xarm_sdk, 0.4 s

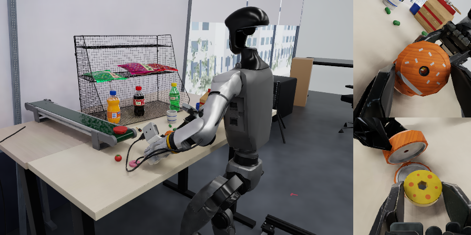R 207 115 38, 30 81 -50, 94 -35 -1, 37. L 205 174 44, 37 -93 -6, -69 -32 65, 52. Camera -401 902 443, 59 -75 -32, -78 -62 1
right.set_servo_cartesian([207.4, 115.1, 37.6, -178.9, -60.1, 68.6])
right.set_gripper_position(387)
left.set_servo_cartesian([204.8, 174.1, 44.4, 95.1, -49.3, 17.9])
left.set_gripper_position(536)

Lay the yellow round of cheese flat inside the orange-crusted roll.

right.set_servo_cartesian([207.3, 139.7, 29.0, -179.7, -60.0, 69.2])
right.set_gripper_position(0)
left.set_servo_cartesian([204.8, 174.1, 44.4, 95.2, -49.3, 17.7])
left.set_gripper_position(111)
